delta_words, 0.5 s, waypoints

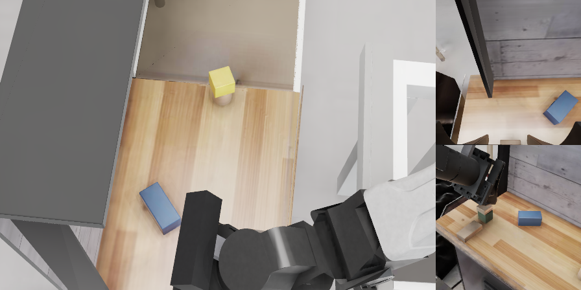R -29 764 161, -79 60 10, 15 2 99, 51. Camera 831, 0 92 40, 100 0 0

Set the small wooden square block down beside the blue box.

R right 12 down 18 away 2 tipaway 1 tipright 3 open 1
